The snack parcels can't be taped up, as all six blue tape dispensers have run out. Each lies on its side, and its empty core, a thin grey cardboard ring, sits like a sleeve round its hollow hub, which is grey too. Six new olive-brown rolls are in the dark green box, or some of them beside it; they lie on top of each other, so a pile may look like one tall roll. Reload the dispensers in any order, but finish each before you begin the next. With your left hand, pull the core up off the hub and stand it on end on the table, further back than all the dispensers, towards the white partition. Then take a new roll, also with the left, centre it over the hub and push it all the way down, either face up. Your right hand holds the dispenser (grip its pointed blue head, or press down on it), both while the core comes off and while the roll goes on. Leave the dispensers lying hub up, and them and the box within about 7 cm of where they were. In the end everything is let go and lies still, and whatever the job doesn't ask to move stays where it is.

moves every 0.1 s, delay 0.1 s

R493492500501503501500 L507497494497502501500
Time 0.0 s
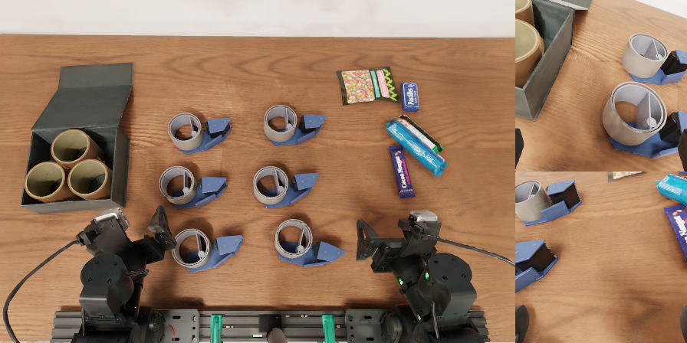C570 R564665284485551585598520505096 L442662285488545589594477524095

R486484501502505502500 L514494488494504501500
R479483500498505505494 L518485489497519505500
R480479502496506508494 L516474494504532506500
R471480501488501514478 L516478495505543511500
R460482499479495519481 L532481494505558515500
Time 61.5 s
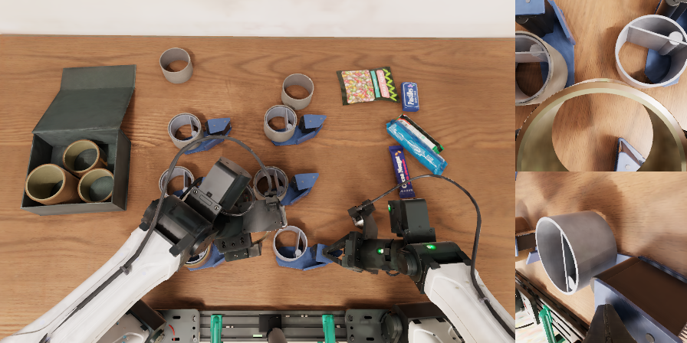C570 R537681269428568510567573488000 L504666281547588511506509401086

R509514491494502493500 L533493486505541498490
R509513493496502493500 L526499484503534498490
R509513493496502493500 L530502485503521497490
R509513493496502493500 L538501489503511496490
R509513493496502493500 L534496497504505495490
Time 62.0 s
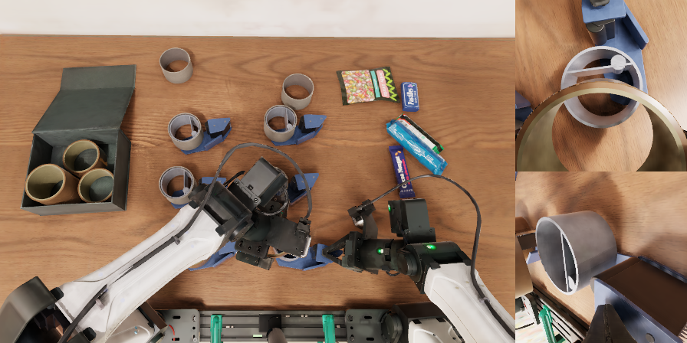C570 R537681269428568510567573488000 L514671275546589494468510406086

R509513493496502493500 L523494504503500496490
R509513493496502493500 L515489509503498496490
R509513493496502493500 L512488507503499497490
R509513493496502493500 L510487506502499497490
R509513493496502493500 L510487506503500497490
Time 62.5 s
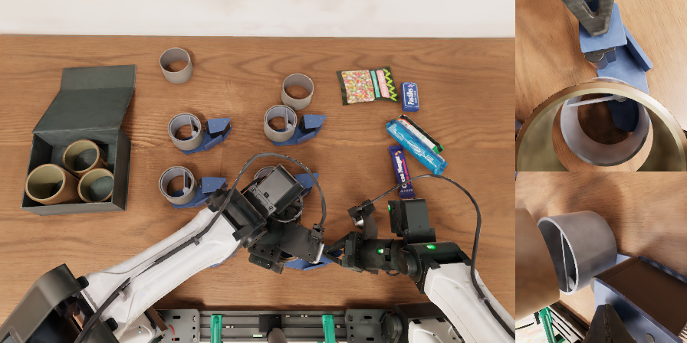C570 R537681269428568510567573488000 L518673274547588493467510406086

R509513493496502493500 L510486506503500497490
R509513493496502493500 L510486506503500497490
R509513493496502493500 L508489504502499497490
R509513493496502493500 L504495501
R509513493496502493500 L502497500
R509513493496502493500 L501497501
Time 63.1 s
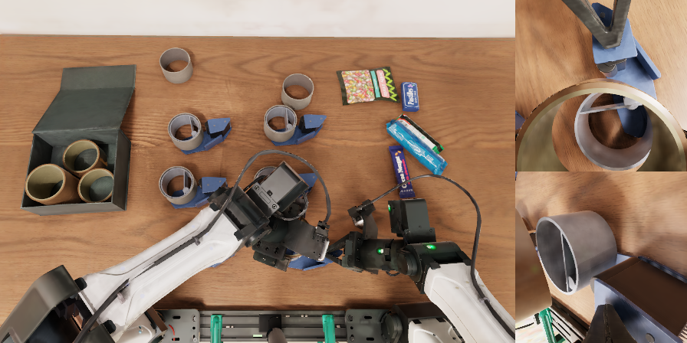C570 R537681269428568510567573488000 L520671276549587495468513406086

R508512493496502493500 L501497501
R509513493496502493500 L501497501
R509513493496502493500 L501497501
R509513493496502493500 L501497501
R509513493496502493500 L500498501
R509513493496502493500
R509513493496502493500
R509513493496502493500
R509513493496502493500
R509513493496502493500 L496498495501500502490
R509513493496501493500 L492497490502499504490
R509513493496501493500 L492499489502499502490
R509513493496502493500 L493504490502499501490
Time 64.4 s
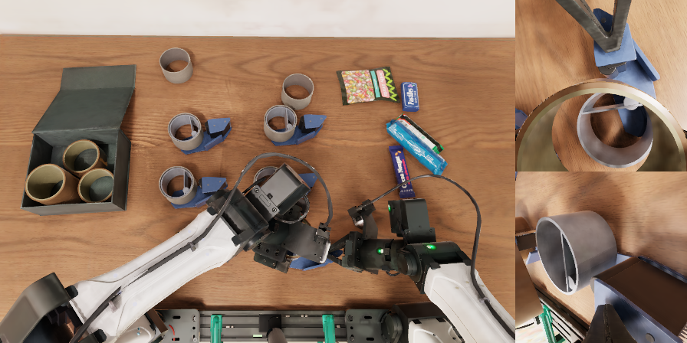C570 R537681269428568510567573488000 L521666275550586500469518407086

R508513493496502493500 L492521491499500503490
R509513493496502493500 L491534490496500506490
R509512493496502493500 L491533492496500506490
R508512493496502493500 L491529492496500506490
R508513493496501493500 L491524492496500506490
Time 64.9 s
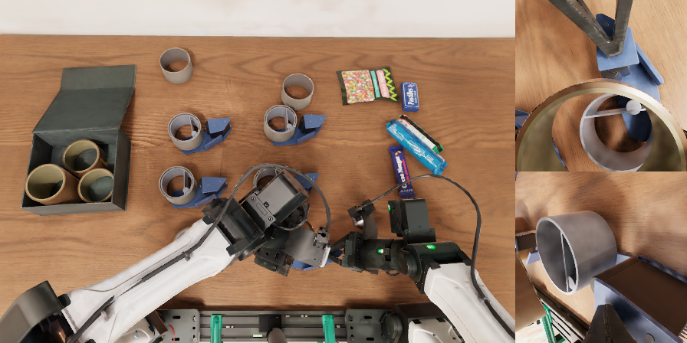C570 R537681269428568510567573488000 L521669275552586502469521407086

R509513493496502493500 L491522492496500505490
R509513493496502493500 L492521492496500505490
R509513493496502493500 L491521491495500506490
R509513493496501493500 L491520491495500506490
R509513493496501493500 L493517493496500505490
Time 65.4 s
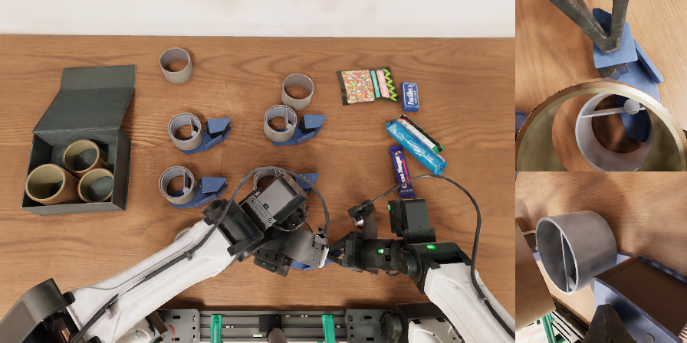C570 R537681269428568510567573488000 L520672274550587500469519407086

R509513493496502493500 L495510495497500503490
R508512493496502493500 L497505498
R508512493496502493500 L498502499
R509513493496502493500 L499502499
R509513493496501493500
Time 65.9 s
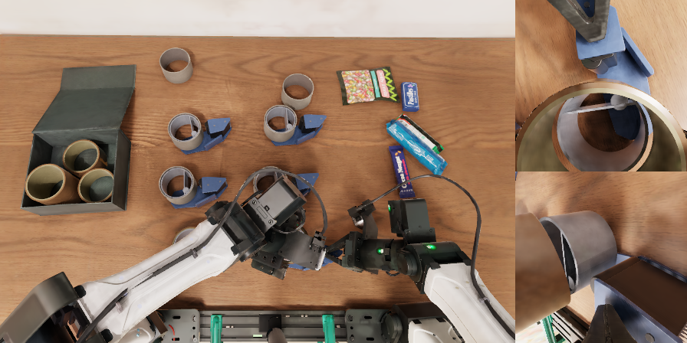C570 R537681269428568510567573488000 L519675273548588499468516407086

R509513493496501493500
R508513493496501493500
R508512493496502493500
R509513493496502493500 L502503501501500499490
R509513493496501493500 L504507502502500497490
R509513493496501493500 L506509502502500497490
R509513493496502493500 L506509501500500497490
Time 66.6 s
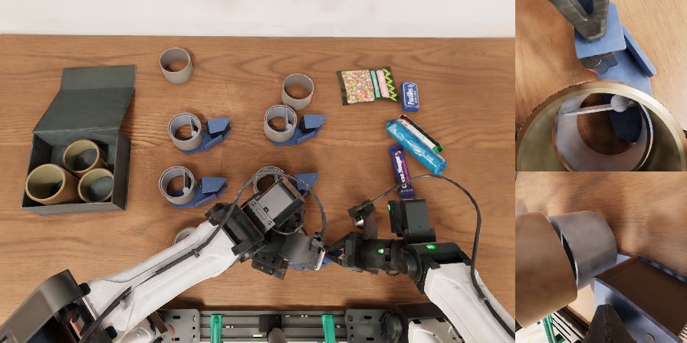C570 R537681269428568510567573488000 L519677273549587500469517407086

R509513493496502493500 L508505504499500501490
R508512493496502493500 L509501506498500504490
R509513493496501493500 L509501507497500507490
R509513493496501493500 L509504507496500508490
R509513494497501493500 L509508507496500509490
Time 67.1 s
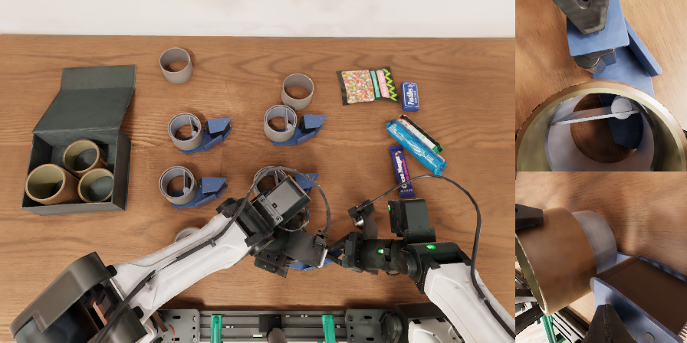C570 R537681269428568510567573488000 L520681274542591493467508406086

R509513494497502493500 L509511507496500509490
R509513494497502493500 L505514505499500506490
R509513494497502493500 L502516503501500503490
R509512495497501493500 L502506502
R509512495497501493500 L501500501
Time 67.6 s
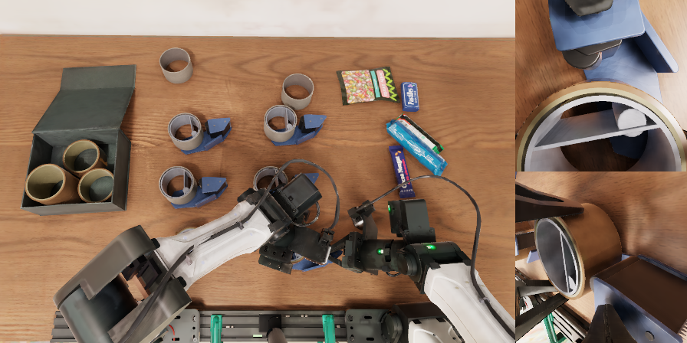C570 R537681269427568509567573487000 L520687274533594488467500406086

R509513495497502493500
R509513494497502493500
R509513494497502493500
R509513495497501493500
R509512495497501493500
R509513495497502493500
R509513495497502493500
R509513494497502493500
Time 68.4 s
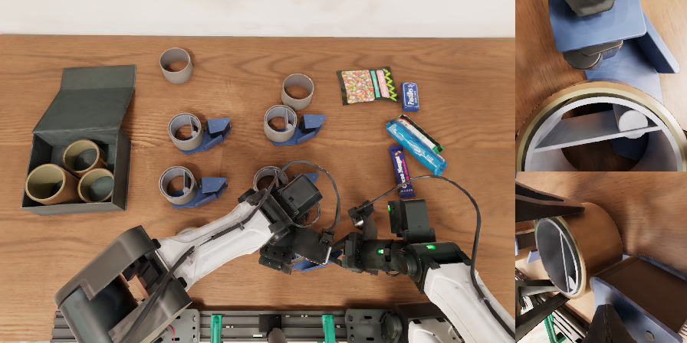C570 R537681269427568509567573487000 L520687274533594489467501406086

R509513495497501493500
R509512495497501493500
R509513495497502493500
R509513495497502493500
R509513494497502493500
R508507501501501493500 L501498502500500499514
R507501508505500494500 L503495503501500498510
R503496509506499497500 L506489505502500497508
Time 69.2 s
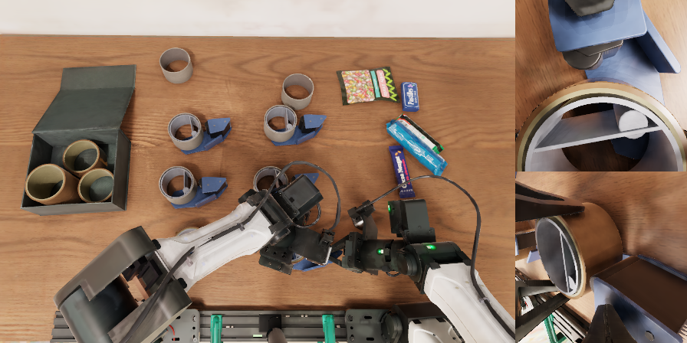C570 R537681269427568509567573487000 L520687274532594490467501406094

R500491510507498501500 L510482507503500495500
R505484506505498500500 L509472507502500495500
R510477502503498499500 L509463506501500496500
R517468507507498498500 L511454507502500494500
R522460517513498499500 L513450509503500493500
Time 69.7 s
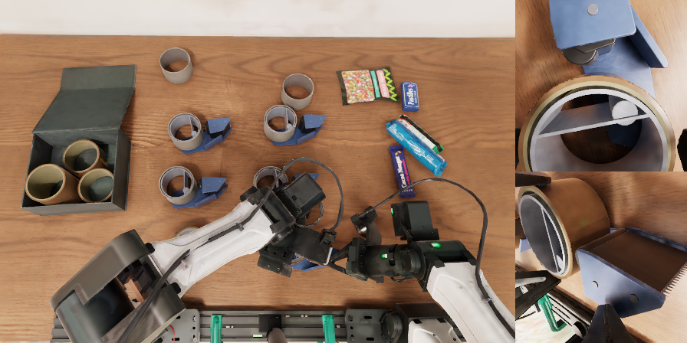C570 R540680262431572500570568477000 L520682274530595489467500406094

R516460532518497501500 L511455512503501492500
R510466539520496502500 L509460515502502491500
R499470550517495503500 L501468522501501490500
R490472559514494504500 L496471529501499488500
R482472572512491505500 L486476537498489481500
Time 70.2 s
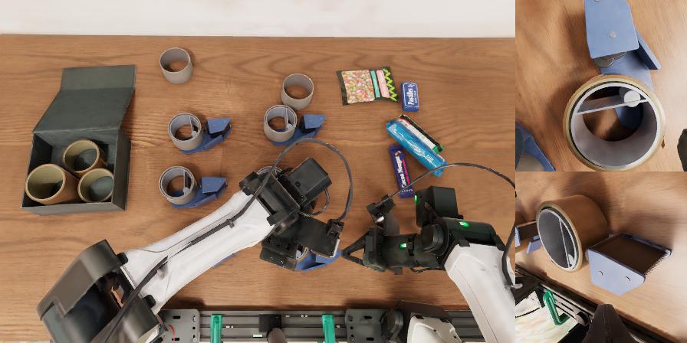C570 R544672272432573503572568485000 L520672279533594491468502405094

R476471579510490505500 L480480539496480475500
R474472581508489506500 L469481545494476472500
R474472580507489506500 L462483545491475473500
R478479568506492506500 L469481543493478475500
R482485557508494506500 L477478537496482477500
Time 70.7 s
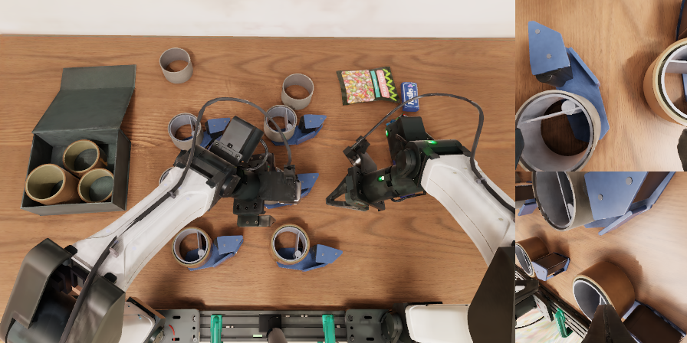C570 R537669299432573492574568495000 L506669301558581507503506400094

R487488540509497506500 L482495517493490486500
R491489530509498506500 L481515501488496494500
R493486522509499506500 L489518499491500496500
R493484522510499506500 L497515504497501495500
R493482520510499506500 L501504505501502494500
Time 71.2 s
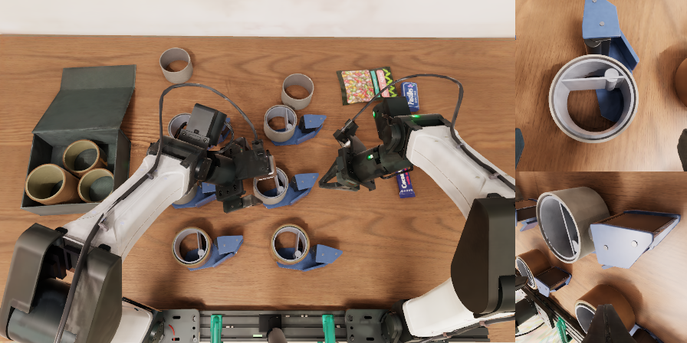C570 R535672305432573490574567495000 L501672306563578508514499401094

R493482520510499506500 L500500502500502495500
R493482520510499506500 L499500500498501496500
R493482519509499506500 L499500500498501496500
R493484514507499506500 L499500500499501496500
R495489509505499505500 L499499500499501496500
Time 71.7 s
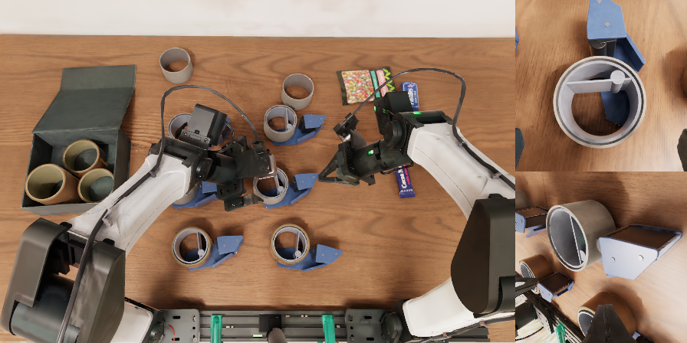C570 R534669309430572495572570500000 L501672307564576508513500401095

R496493504503499504500 L499499500499501496500
R498495502 L499500500499501497500
R499497501
hold
hold
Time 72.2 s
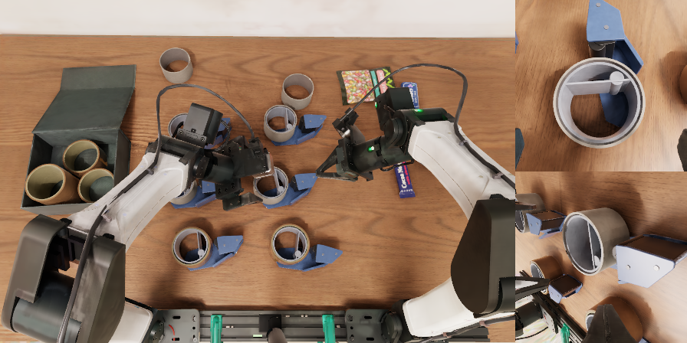C570 R533667309428569495569572502000 L501672307566574507512498401095

hold
hold
R496515497498502498500 L500510502
R491530493495503497500 L500519504502500500500
R488542486493503496500 L499528502
R489549482491502495500 L498531498
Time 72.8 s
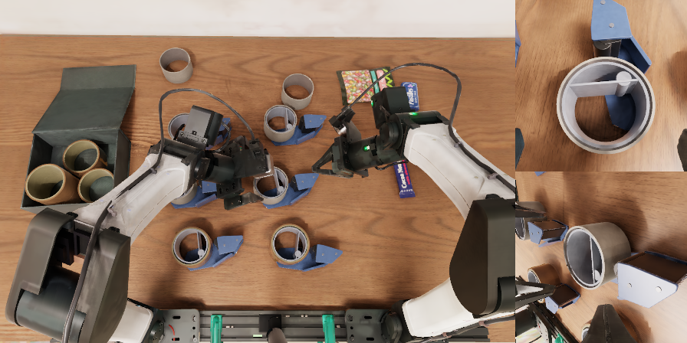C570 R530672312428569499569572507000 L501677308567573509512501401095

R495543486491502494500 L498528498498499501500
R500535490492502494500 L498525497
R504527491492503495500 L511512505499498502500
R505523489492502495500 L524501512500497502500
R505519487492502496500 L528499508500498502500
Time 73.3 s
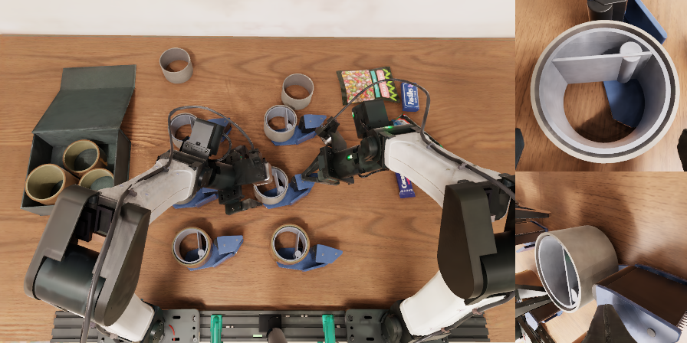C570 R527681311430571497571570506000 L503686308567574508512499401095

R505516488493502496500 L528499503500500501500
R505515488493502496500 L517500502
R505515488493502496500 L510499505
R505515488493502496500 L507496508
R505515488493502496500 L507495508
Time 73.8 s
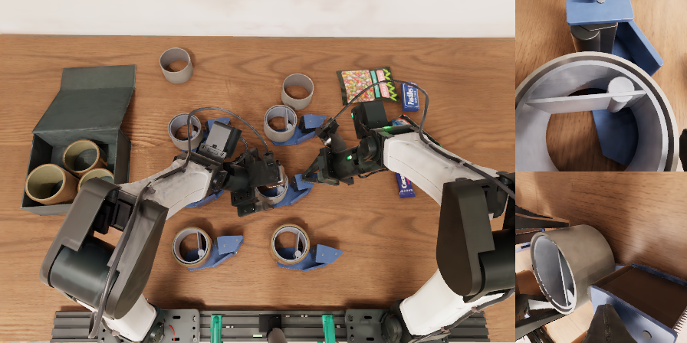C570 R527681311430571497571570505000 L508687307567574505511497401095

R505515489494502496500 L506495508
R505514489494501496500 L506495508
R504513490495501496500 L505495507
R504514490495500496500 L503497505
R504514490495500496500 L501499502
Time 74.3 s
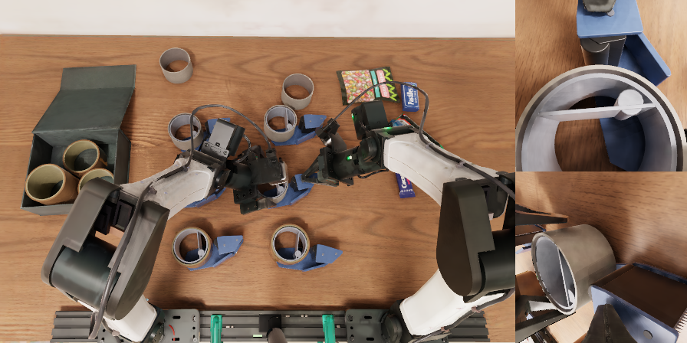C570 R527681311429570497570571504000 L509686309566575507512499401095

R504513490496500496500
R504513490496500496500
R504513490496500496500
R504513490496500496500
R504513490496500496500
R505513490495500496500
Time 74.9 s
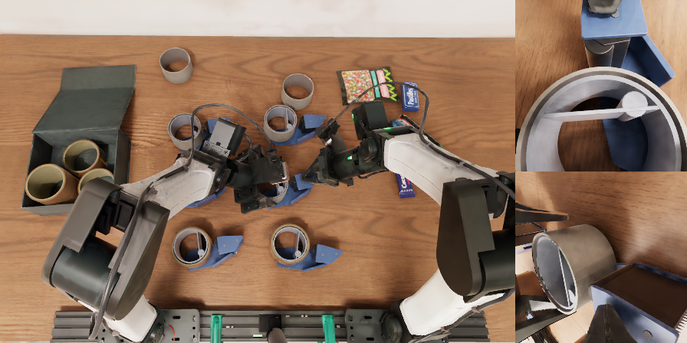C570 R527681311429570497570571503000 L509686309566575508513499401095

R505513490495500496500
R504513491496500496500
R504513491496500496500
R504513491496500496500
R504513490496500496500 L501498500500500499468
R504513490496500496500 L502497501500500499468
R505513490496500495500 L503494502501500499484
R505513490496500495500 L505491504501499499484
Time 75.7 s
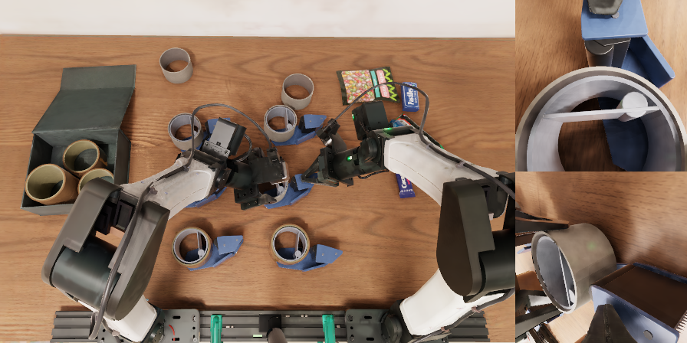C570 R527681311428570497570572503000 L509686309566575508513499401080

R505513491496500495500 L504484503500499499484
R504513491496500495500 L503476503
R504513491496500495500 L504465504
R505513491496500495500 L504456505503500498490
R505513491496500495500 L505451506504500498490
R504513491496500495500 L505450507505500498490
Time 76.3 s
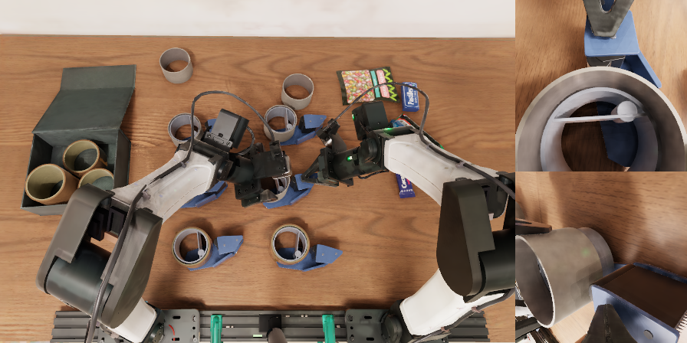C570 R527681311428570497570572503000 L509678309564577505514495401080

R505513492496500495500 L504456515504501496490
R505513492496500495500 L502460523503502495490
R505513492496500495500 L496472544501497496490
R505513492496500495500 L492485562500491498490
R504513492497500495500 L486499576498489500490
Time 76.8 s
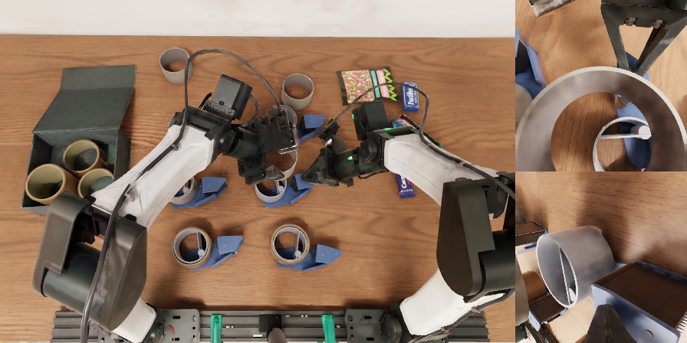C570 R527681311428570497570572503000 L511664326565575510517498402080

R504513492497500495500 L484504579497489500490
R505513492496500495500 L483505583498488501490
R505512492496500495500 L481505583499488501490
R505513492497500495500 L482507579499488501490
R505513492497500495500 L482511576500488501490
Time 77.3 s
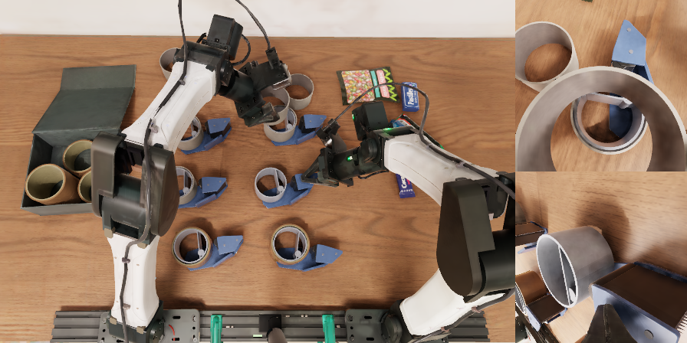C570 R527681311428570497570572503000 L508665357563576517529497404080

R504513492497500495500 L486517557502492500490
R504512493497500495500 L490522541504497499490
R505512493497500495500 L491523520
R504512493497500495500 L492522511502500499490
R504512492497500495500 L491526504
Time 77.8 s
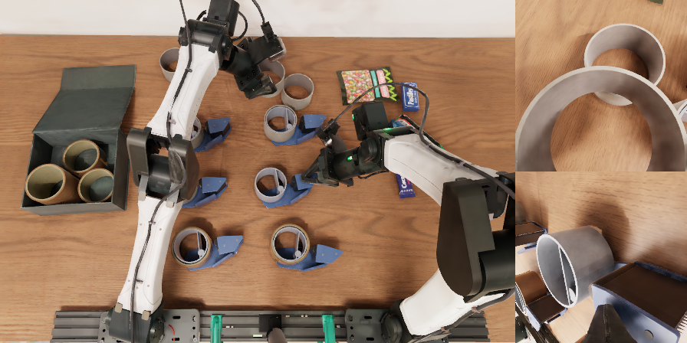C570 R527681311428570497570572503000 L507672375563574524534502406080

R505513492497500495500 L489535496496500500490
R505512492497500495500 L488529493496499501490
R504512493497500495500 L488537493495499504490
R504512493497500495500 L490539492494498505490
R504512493497500495500 L490541492494497506490
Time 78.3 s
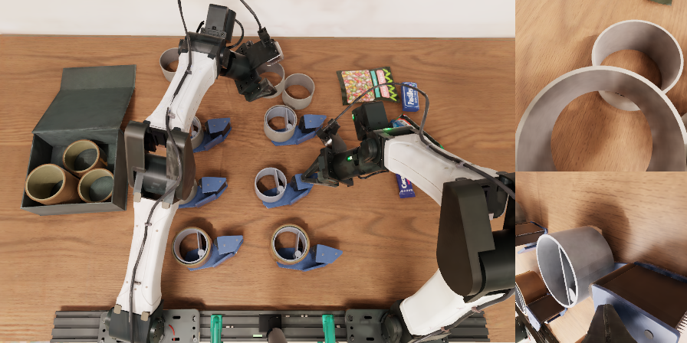C570 R527681311428570497570572503000 L508676375568569524532501405080

R504512493497500495500 L490541492493497507490
R505512492497500495500 L489540492492497508490
R505513492497500495500 L488540492492497509490
R504513492497500495500 L489540492492497509490
R504512493497500495500 L489540492492497509490
R504512493497500495500 L489539492492497509490
R504512493497500495500 L489538493493497508490
R504512492497500495500 L489537493493497508490
R505512492497500495500 L489538493493497508490
R504512492497500495500 L489537493493497508490
R504512493497500495500 L489538493493497508490
R504512493497500495500 L489537493493497508490
R504512493497500495500 L489537493493497508490
R505512493497500495500 L489538493493497508490
R505512492497500495500 L489538493493497508490
R504513492497500495500 L489537493493497508490
R504512492497500495500 L500500500500500500490
R504512493497500495500
R504512493497500495500 L499502499
R505512493497500495500 L499502499
R505512492497500495500 L495492500500500502490
R505512492497500495500 L490483500501499503490
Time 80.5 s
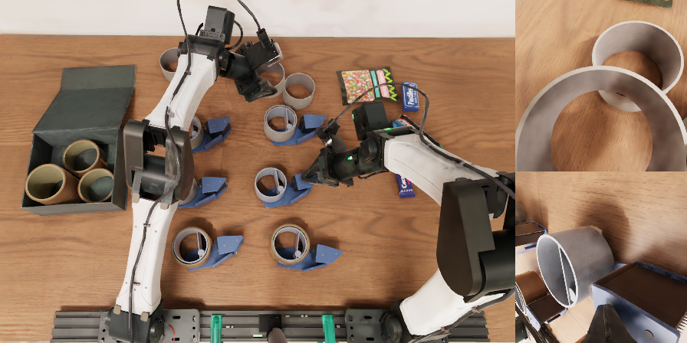C570 R527681311428570497570572503000 L507676375568569525533501406080

R504512493497500495500 L483488500499498505490
R504512493497500495500 L478495499497498507490
R504512492497500495500 L481505501498498506490
R505513492497500495500 L487511506501499503490
R505512493497500495500 L497510505
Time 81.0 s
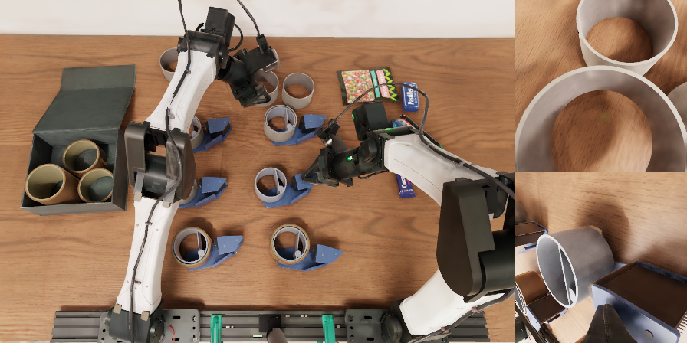C570 R527681311428570497570572503000 L503682372560578519535496406080

R504512493497500495500 L505510502501499497490
R504512493497500495500 L507510500500500497490
R505513492497500495500 L506505500501500496490
R505513492497500495500 L506500502502501495490
R505512492497500495500 L506499499501501495490
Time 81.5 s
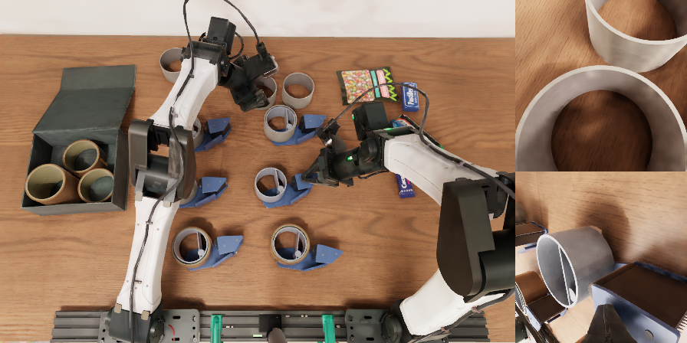C570 R527681311428570497570572503000 L503688374559577522536499407080

R504512493497500495500 L505498498500501496490
R504512493497500495500 L504498496499501496490
R504512493497500495500 L504498496499501496490
R505512493497500495500 L504498496499501496490
R505512492497500495500 L504498496499501497490
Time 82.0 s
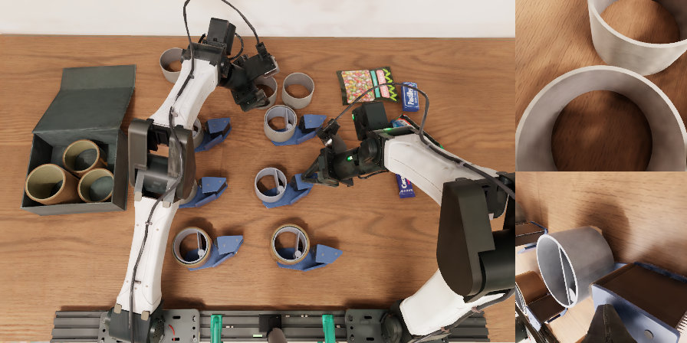C570 R527681311428570497570572503000 L503688374560577523536500407080

R504513492497500495500 L504498496499501497490
R504513492497500495500 L504498497499501497490
R504512493497500495500 L504498496499501497490
R505512492497500495500 L504498497499501497490
R504512492497500495500 L504498496499501497490
R504512493497499495500 L504498497499501497490
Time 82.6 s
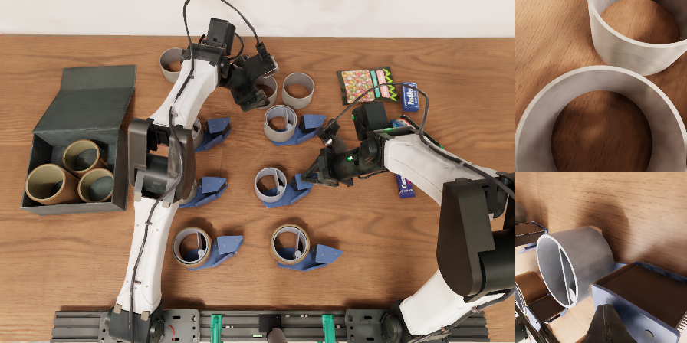C570 R527681311428570497569572503000 L503688374560576523536500407080

R504512493497499495500 L504498497499501497490
R505513492497500495500 L504498497498501497490
R505513492497500495500 L504497497499501497514
R505513492497500495500 L504495498499501497510
R504512493497499495500 L504491500500501497507
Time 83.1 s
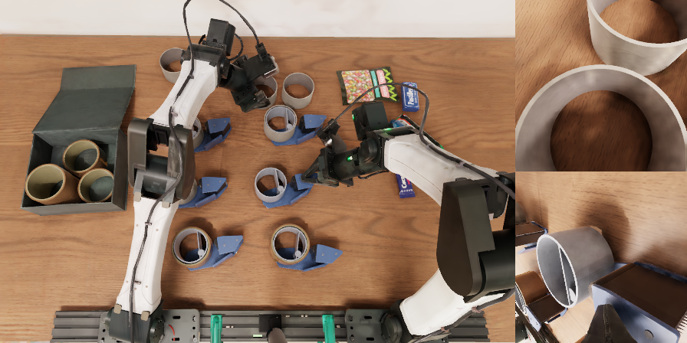C570 R527681311428570497569572503000 L504689373561576521536498407090

R504512493497499495500 L503481506503500497500
R505513492497500495500 L502473506503500498500
R505513492497500495500 L501465506502500499500
R505513492497500495500 L503453511505500498500
R505512493497499495500 L504446516508500498500
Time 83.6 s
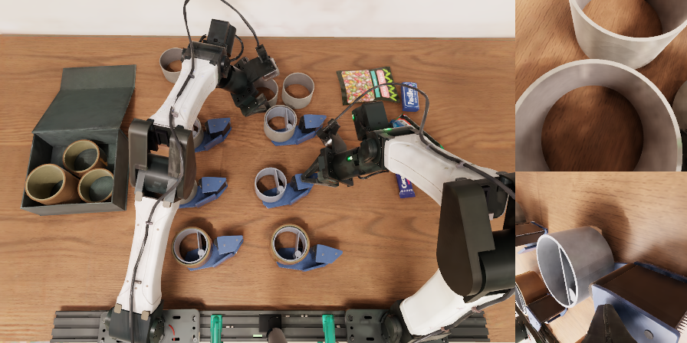C570 R527681311428570497569572503000 L504685371561578518536493407090

R505512493497500495500 L495448513510501497500
R505513492497500495500 L486454511512502495500
R505513492496500495500 L470462502509496497500
R505513492497499495500 L458455497508490499500
R505513492497499495500 L450445496507478501500
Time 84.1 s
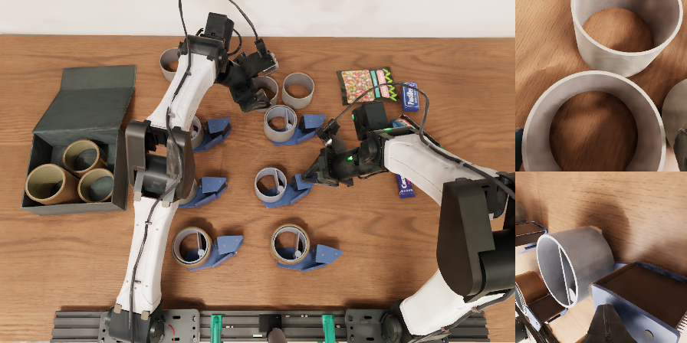C570 R527681311428570497569572503000 L500683369562577518537492407090

R505513492497500495500 L450444498506469501500
R505513492496500495500 L441452486502464502500
R505513492497500495500 L429460475498461502500
R505513492497499495500 L415464470497458503500
R505513492497500495500 L409463471499457504500
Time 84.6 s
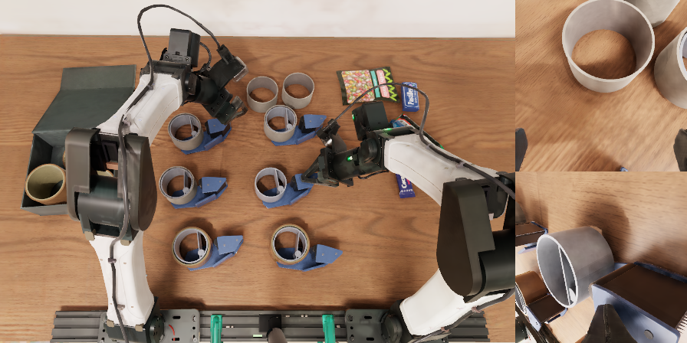C570 R527681311428570497569572503000 L480676357548580536570490429090

R505513492497500495500 L410462471500457504500
R505513492497500495500 L412463470500457504500
R504512493497499495500 L412466467500458505500
R504512493497499495500 L412468465499458506500
R505513492497500495500 L412469463498458506500
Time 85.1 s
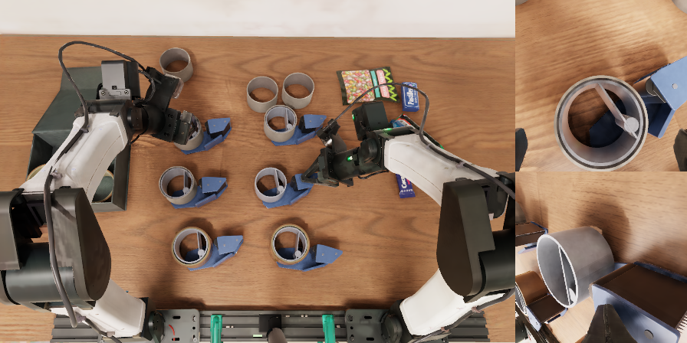C570 R527681311428570497569572503000 L448670339523586546596488474090

R505513492497500495500 L413470463499458506500
R505513492497500495500 L412470462500459507500
R504512493497499495500 L412470461499459508500
R504512493497499495500 L411463464501459509505
R505513492497500495500 L409457467503459510505
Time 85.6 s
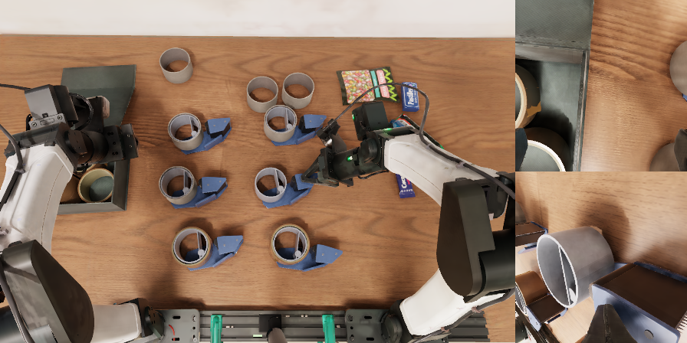C570 R527681311428570497569572503000 L418666321497591542596491526092

R505513492497500495500 L420469467499460509500
R505513492497500495500 L431480467496461509500
R504512492497499495500 L445486471496467508500
R504512493497499495500 L452490474496472507500
R505513492497500495500 L454487483499482507500
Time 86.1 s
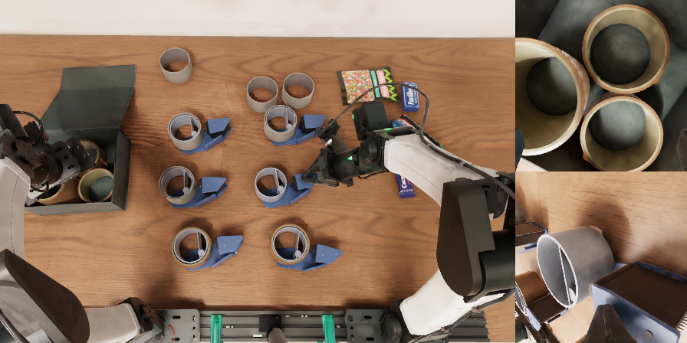C570 R527681311428570497569572503000 L397668306480595524575499566094

R505513492497500495500 L455483490503490507500
R505513492497500495500 L461478501506495509500
R504512493497499495500 L468476510508499510500
R504512493497499495500 L476476512507500509500
R505513492497500495500 L480477508505500508500
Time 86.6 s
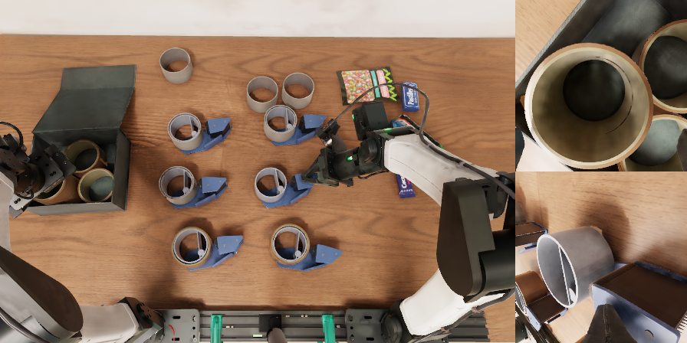C570 R527681311428570497569572503000 L390669304476594525571500570094

R505513492497500495500 L481477506504500507500
R505513492497500495500 L482477506504500507500
R504512492497499495500 L482477506504499507500
R504512493497499495500 L482477506504499507500
R505513492497500495500 L486481504503499506500
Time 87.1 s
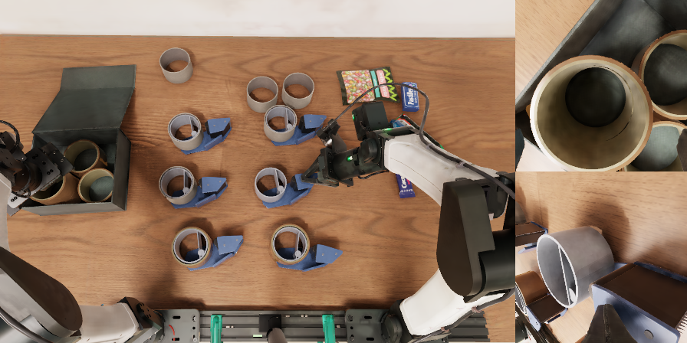C570 R527681311428569497569572503000 L387666305474593527571500570094

R505513492497500495500 L491488501502500504500
R505513492497500495500 L495492500501500503500
R504512493497499495500 L496494499501499503500
R504512493497499495500 L497494500
R505513492497500495500 L499495500
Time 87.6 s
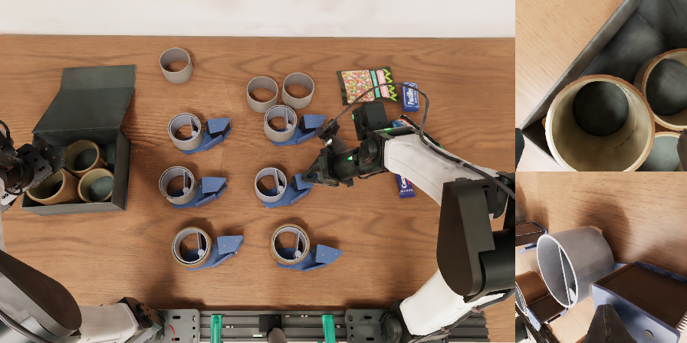C570 R527681311428569497569572503000 L385664306471592528571501570094

R505513492497500495500 L500495500
R505513492496500495500 L500496500
R505512493497499495500 L501498500
R505513492497499495500
R505513492497500495500
